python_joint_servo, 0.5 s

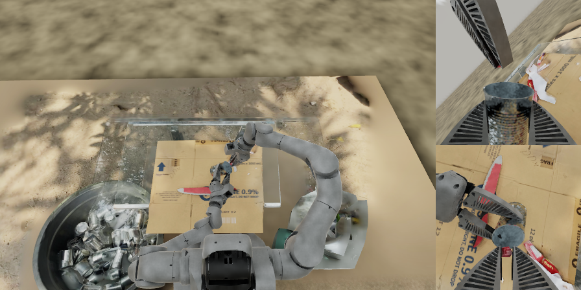R joints 54 -36 -115 -92 39 -30 55, 551 -63 178, 3 26 -97, 97 21 9, 17. L joints 47 29 58 -117 8 43 34, 547 -14 111, 95 -19 -24, -31 -67 -67, 70. Camera -100 27 1377, 54 -1 -84, -2 -100 0
right.servo_j([0.936, -0.634, -2.012, -1.600, 0.680, -0.524, 0.959])
right.gripper.move(0.017)
left.servo_j([0.824, 0.502, 1.009, -2.037, 0.135, 0.748, 0.590])
left.gripper.move(0.070)

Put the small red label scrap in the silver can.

right.servo_j([0.936, -0.627, -2.001, -1.598, 0.688, -0.515, 0.962])
right.gripper.move(0.014)
left.gripper.move(0.059)
